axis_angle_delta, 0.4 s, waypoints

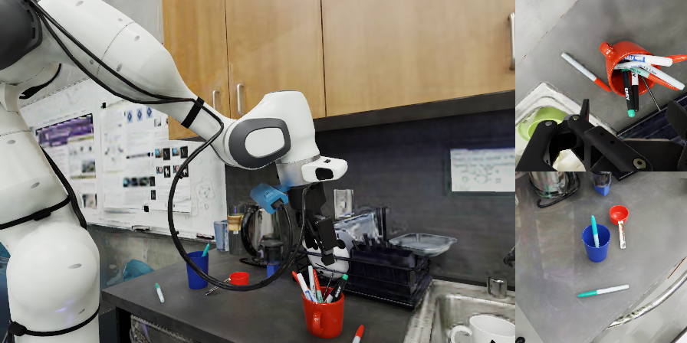R 381 -283 186, 25 -6 -97, 66 74 13, 85. Camera -180 -543 372, 81 59 -1, 59 -81 -5

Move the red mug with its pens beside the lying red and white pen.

position: -0.8 -0.3 -0.2; rotation: -0.26 0.88 -0.39 2.8; gripper: 8.8
